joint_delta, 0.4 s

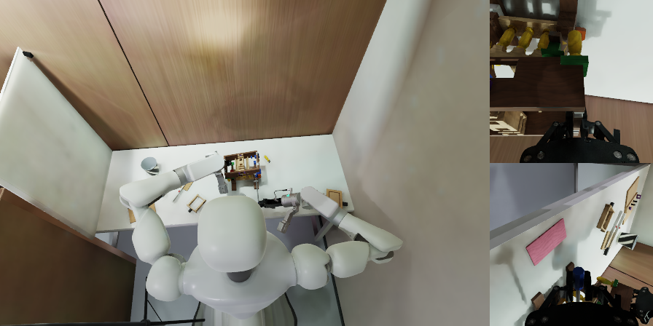R joints 46 77 -65 -118 -34 -39 18, 339 -108 120, 18 79 -59, 0 60 80, 13. L joints -108 23 116 -87 18 -15 -52, 559 50 164, 50 -13 -86, 0 99 -15, 8. Camera -136 -29 1298, 52 -2 -85, -7 -100 -3

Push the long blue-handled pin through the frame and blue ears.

R491502496506486500481487 L503498502501502501501492
